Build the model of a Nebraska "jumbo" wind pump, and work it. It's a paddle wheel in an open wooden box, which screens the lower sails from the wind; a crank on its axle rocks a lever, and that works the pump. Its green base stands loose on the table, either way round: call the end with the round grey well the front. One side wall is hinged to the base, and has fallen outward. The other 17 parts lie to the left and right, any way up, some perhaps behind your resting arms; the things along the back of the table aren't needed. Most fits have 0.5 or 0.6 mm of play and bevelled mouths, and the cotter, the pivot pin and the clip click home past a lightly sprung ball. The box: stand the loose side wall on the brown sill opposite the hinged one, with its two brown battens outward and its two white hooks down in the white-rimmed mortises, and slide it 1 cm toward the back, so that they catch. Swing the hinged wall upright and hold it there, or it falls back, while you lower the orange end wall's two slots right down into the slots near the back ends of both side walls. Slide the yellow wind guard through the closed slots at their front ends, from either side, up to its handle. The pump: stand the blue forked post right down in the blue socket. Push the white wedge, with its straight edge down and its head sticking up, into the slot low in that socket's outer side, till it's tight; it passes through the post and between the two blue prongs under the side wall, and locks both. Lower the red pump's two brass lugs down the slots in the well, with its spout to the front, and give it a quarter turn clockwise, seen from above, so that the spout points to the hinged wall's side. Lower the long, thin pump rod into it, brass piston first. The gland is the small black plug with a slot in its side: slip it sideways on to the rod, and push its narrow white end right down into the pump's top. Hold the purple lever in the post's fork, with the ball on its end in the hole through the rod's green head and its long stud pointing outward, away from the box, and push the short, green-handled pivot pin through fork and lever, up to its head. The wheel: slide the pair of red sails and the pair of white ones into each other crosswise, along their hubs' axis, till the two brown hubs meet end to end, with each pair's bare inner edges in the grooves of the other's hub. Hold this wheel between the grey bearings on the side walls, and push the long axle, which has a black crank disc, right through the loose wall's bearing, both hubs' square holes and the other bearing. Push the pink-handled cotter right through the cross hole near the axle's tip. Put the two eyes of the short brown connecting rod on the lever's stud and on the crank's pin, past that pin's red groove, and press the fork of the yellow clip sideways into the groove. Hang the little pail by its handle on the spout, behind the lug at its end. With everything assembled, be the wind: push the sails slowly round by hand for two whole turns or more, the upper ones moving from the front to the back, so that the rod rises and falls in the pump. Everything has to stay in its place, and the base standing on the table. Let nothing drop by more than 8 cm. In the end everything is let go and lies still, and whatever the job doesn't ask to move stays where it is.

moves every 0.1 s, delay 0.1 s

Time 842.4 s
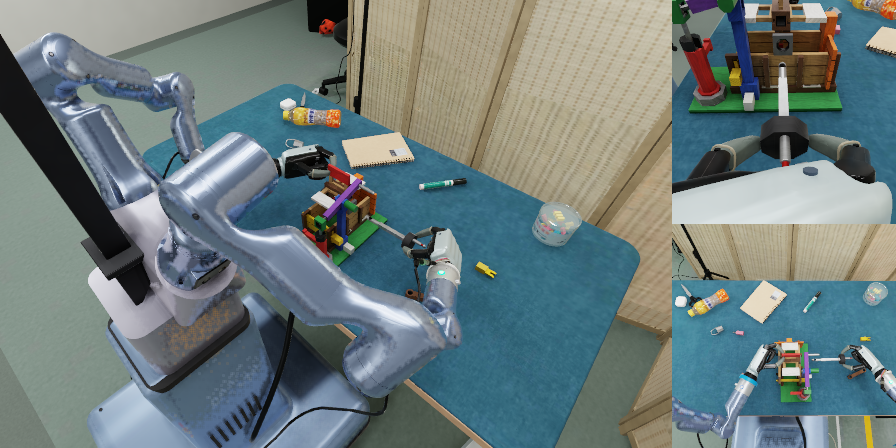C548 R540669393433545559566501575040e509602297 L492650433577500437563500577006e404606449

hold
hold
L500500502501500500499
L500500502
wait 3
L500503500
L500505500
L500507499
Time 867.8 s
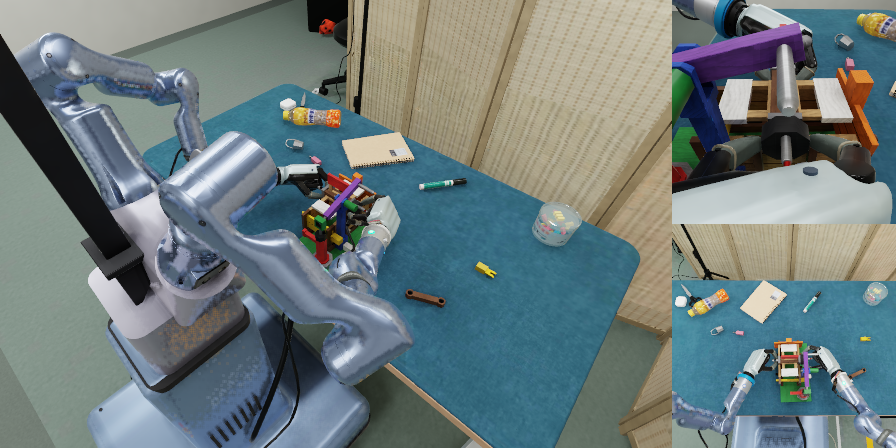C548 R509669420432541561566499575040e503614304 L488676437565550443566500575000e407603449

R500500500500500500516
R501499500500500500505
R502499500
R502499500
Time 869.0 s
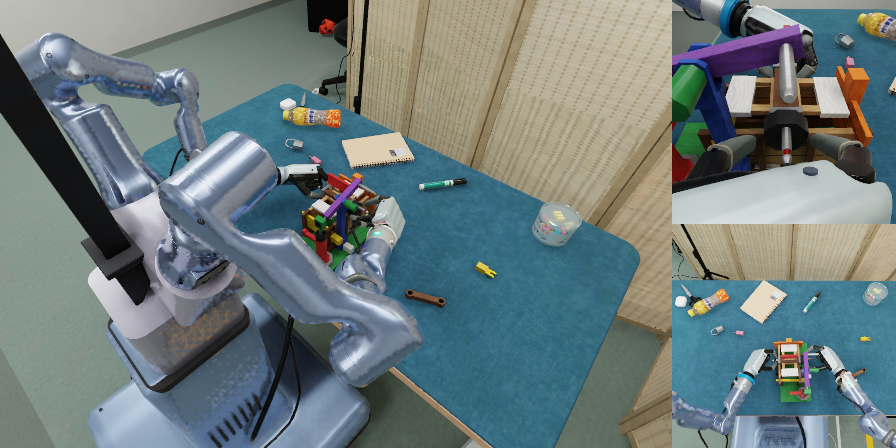C548 R512667417431541560566500575047e506610302 L488676437565550443566500575000e407603449

R506496495
R507496495
R504497497
R502499498
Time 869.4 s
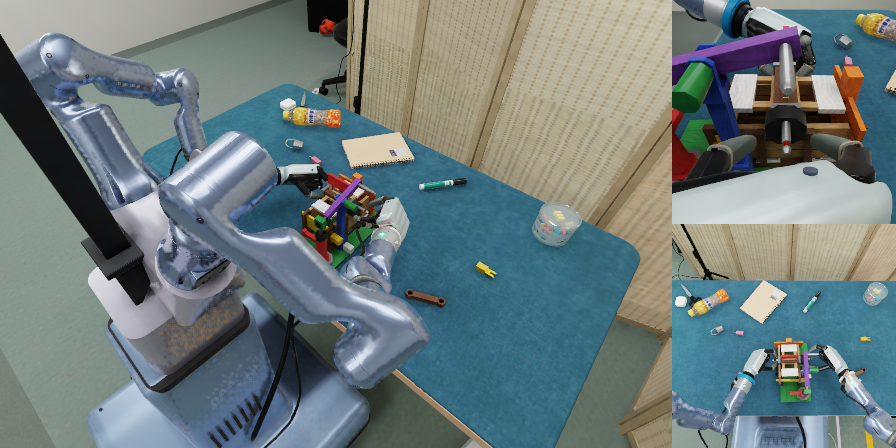C548 R514666415432542560566500575047e507608301 L488676437565550443566500575000e407603449

hold
hold
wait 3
L500501500500500500514
L500501500500500500506
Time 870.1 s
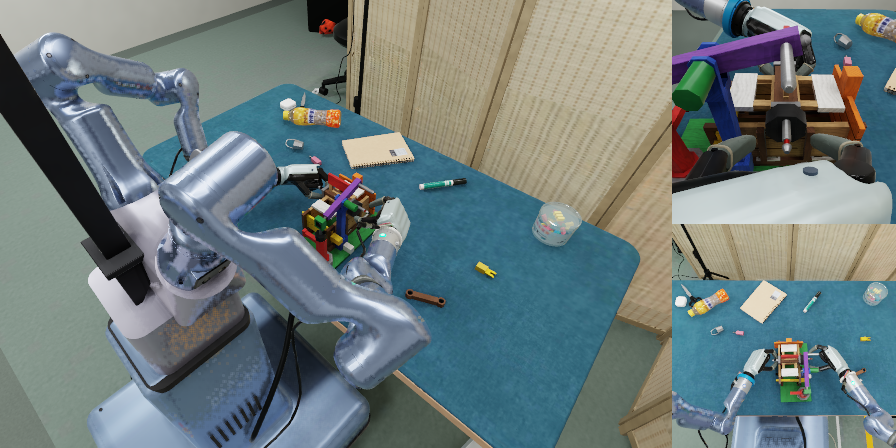C548 R514666415432542560566500575047e507608301 L488676437565550443566500575001e407603449

hold
hold
hold
hold
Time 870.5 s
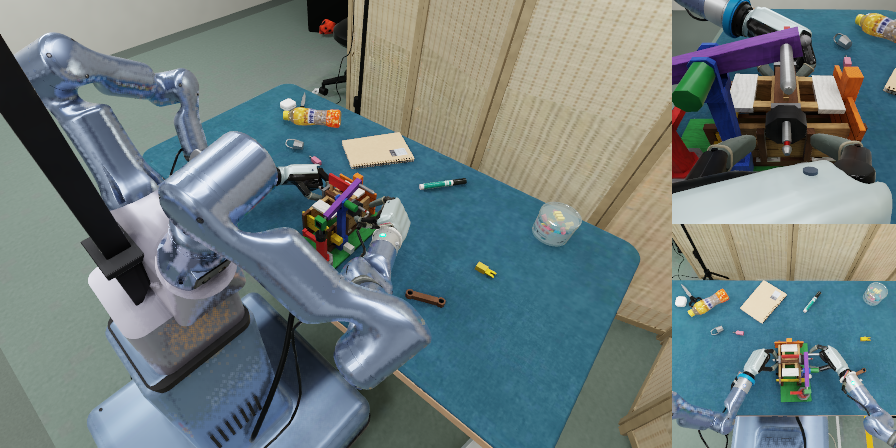C548 R514666415432542560566500575047e507608301 L488676437565550443566500575004e407603450

hold
L495497504
L492495507
L491494510
L494496511
L495496510
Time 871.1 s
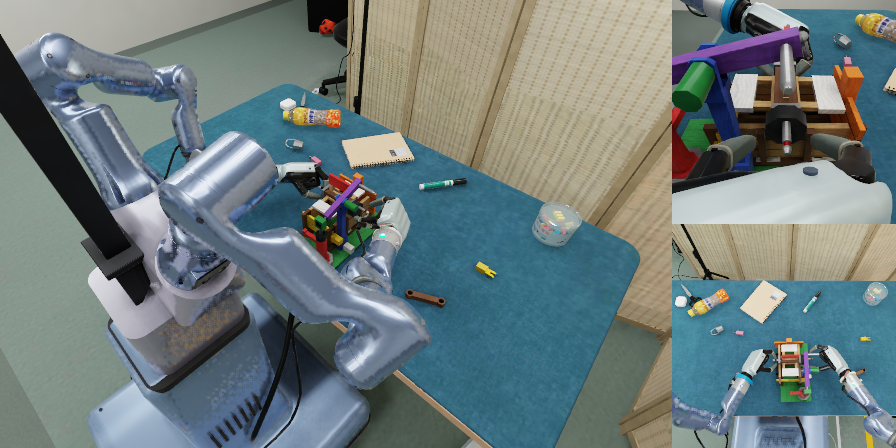C548 R514666415432542560566500575047e507608301 L486675438564550442567501574004e406601451

L495496509
L494495511
L494495511
L493495511
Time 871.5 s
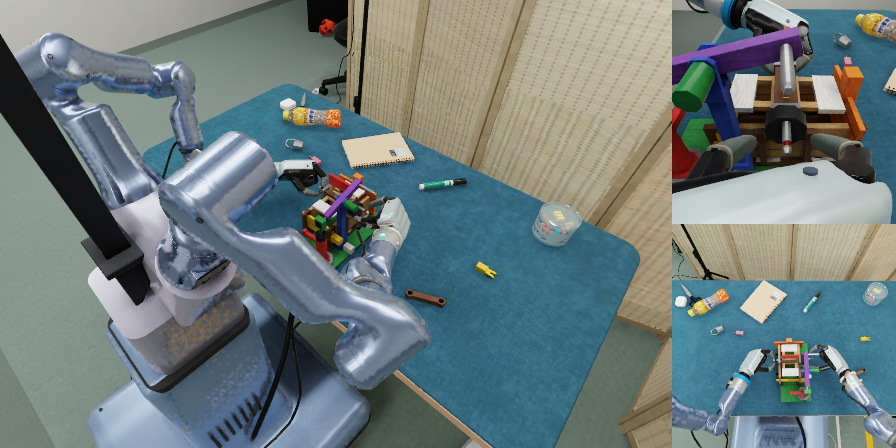C548 R514666415432542560566500575047e507608301 L484674439564550441567501574004e405600452

L495496509
L497498508
L499499506
L499499506
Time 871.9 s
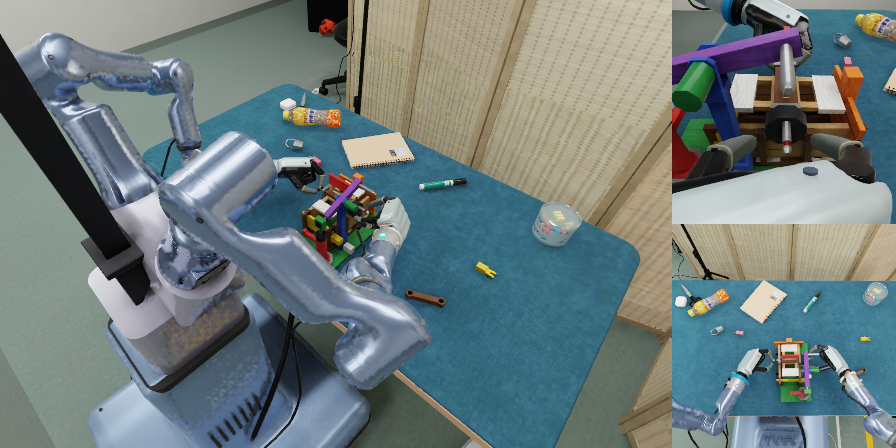C548 R514666415432542560566500575047e507608301 L483673440564550442567501574004e404599453

L499499506
L499499506
L499499505
L499500504
L499500502
hold
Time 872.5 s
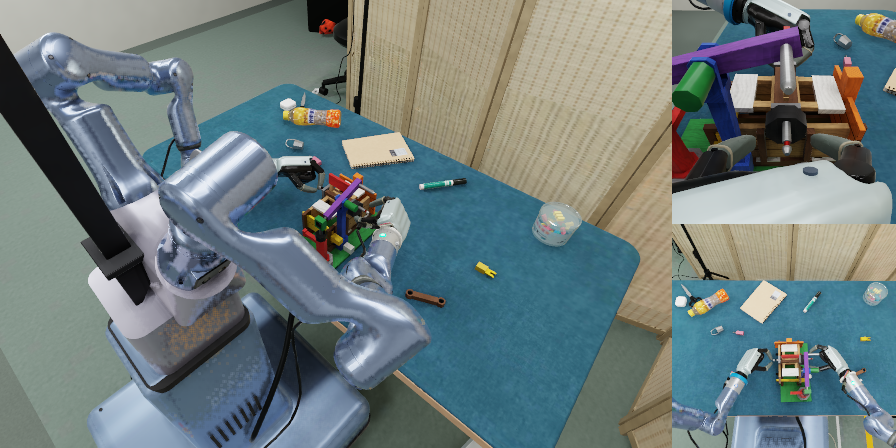C548 R514666415432542560566500575047e507608301 L483673442565550443566500575004e405598454

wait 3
L500501509504500504507
L499502517508501508507
L501501526511502510506
L501502529513503512506
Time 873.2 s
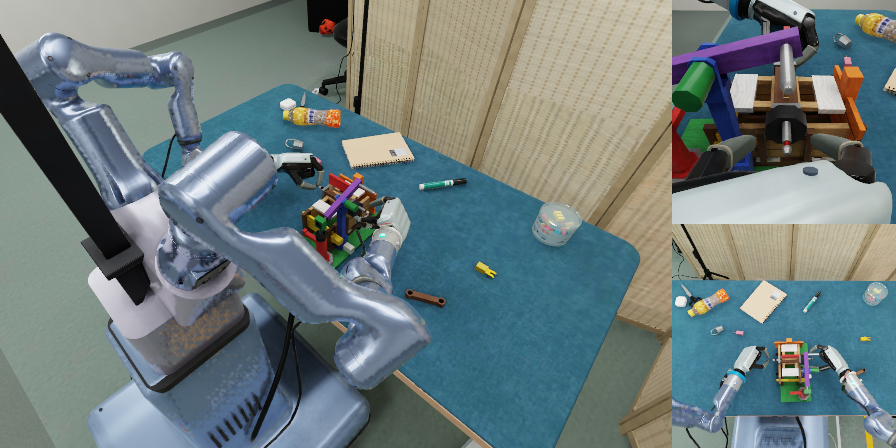C548 R514666415432542560566500575048e507608301 L482674449557564449567499574006e407592455

L501502531514503513509
L501501531514503513508
L501501531514503513510
L501501531514504513508
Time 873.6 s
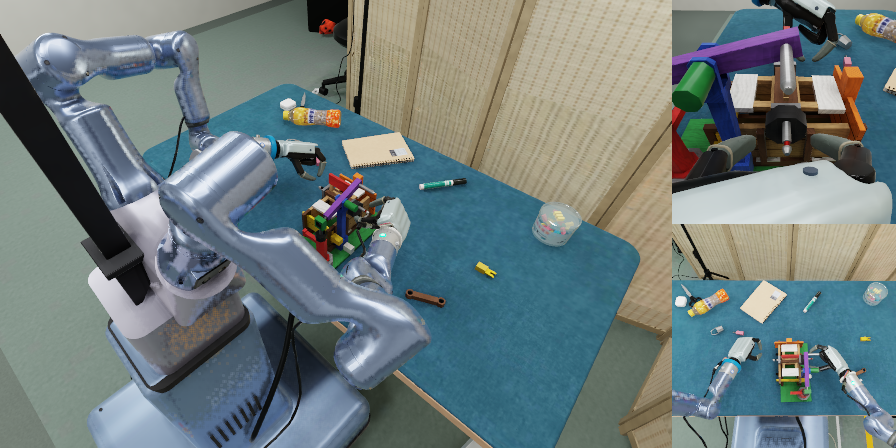C548 R514666415432542560566500575048e507608301 L481676461543581460570498571014e412584456

L502501530514504513510
L502501531514503513508
L502501530514503512511e511489495
L502502531514503512509e511492494
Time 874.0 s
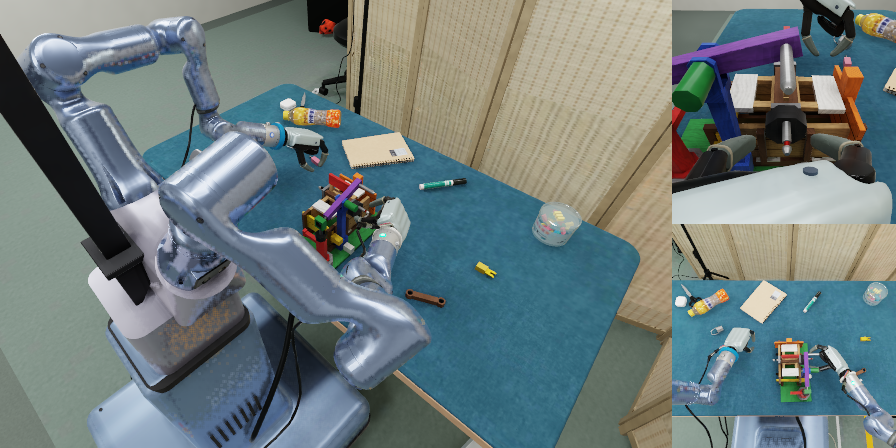C548 R514666415432542560566500575048e507608301 L480677474524594477574498567023e417578454

L502502530513502512506
L502502529514503513500
L502503525513503512500
L503503520510503510500
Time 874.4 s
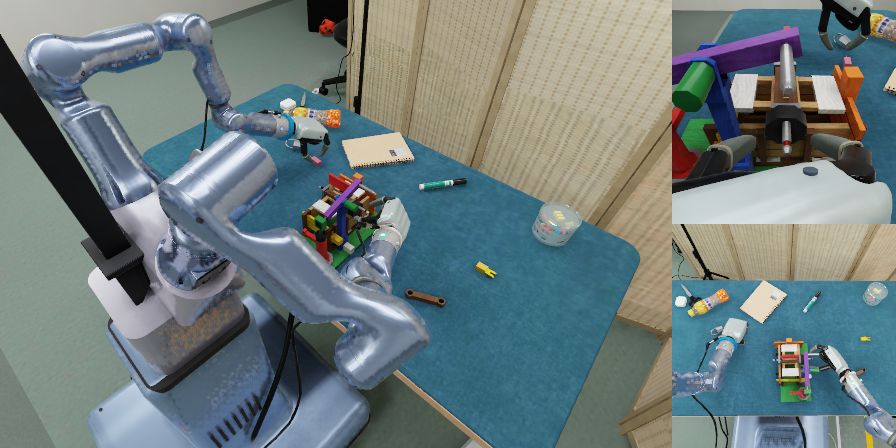C548 R514666415432542560566500575048e507608301 L480679488504600498576498565026e423576450

L503503515508502508500
L503502508505502504500
L502502506503502503500
L501502507504502505500
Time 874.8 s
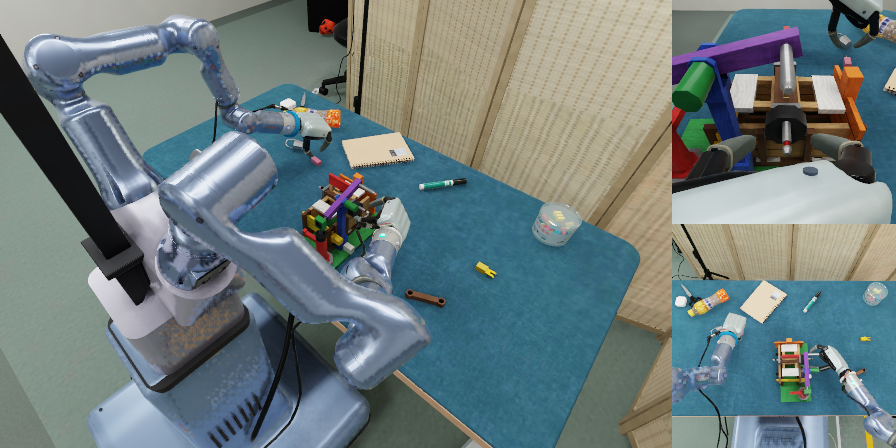C548 R514666415432542560566500575048e507608301 L480679492497600505578499563026e426576448

L501501508504501505500
L503501505503501503500
L502501505503501503500
L502501505503501503500
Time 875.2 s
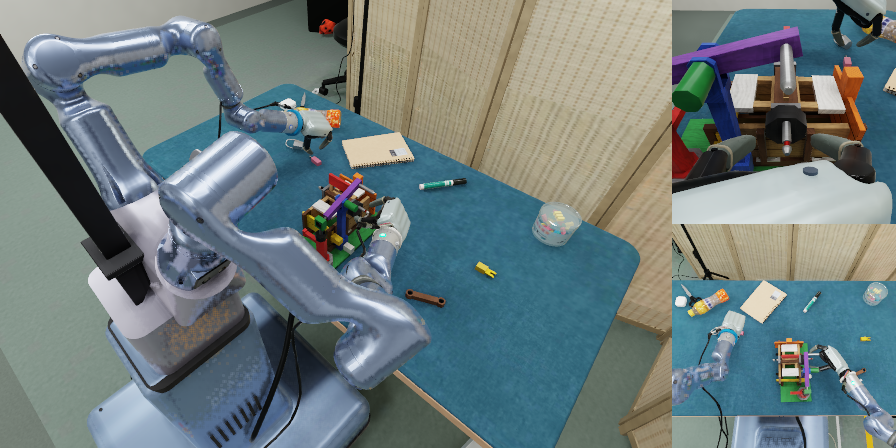C548 R514666415432542560566500575048e507608301 L479680496492599510578500563026e427577447

L503501504503501503500
L502501503503501502500
L502501500
L502501499
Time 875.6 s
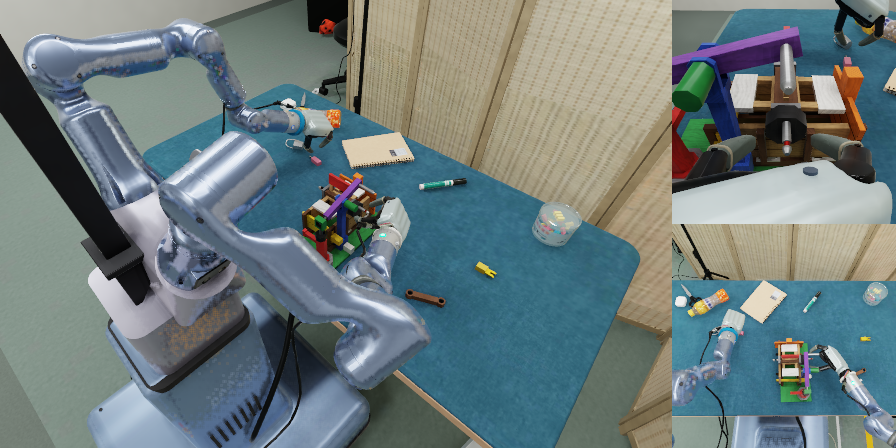C548 R514666415432542560566500575048e507608301 L479680498489598513578500562026e428578445

L502500499
hold
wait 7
L500510500
L500518500
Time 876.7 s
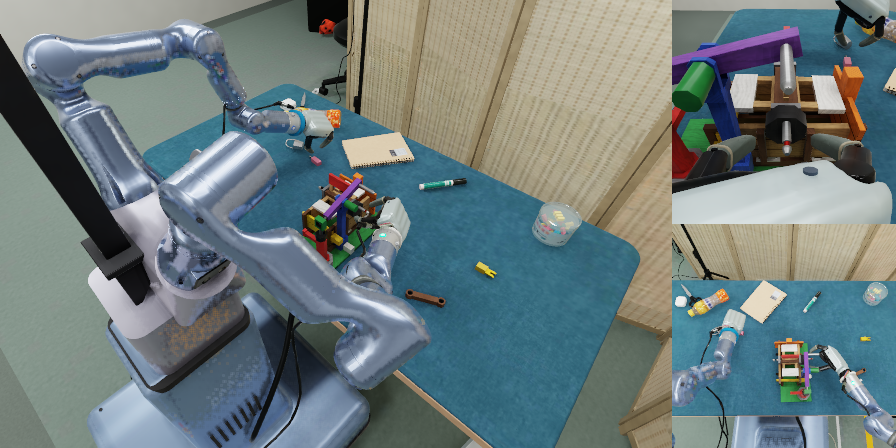C548 R514666415432542560566500575048e507608301 L481681498490598514579499562026e428580445

L497523498499501501500
L497517498
L498512500
L498511501
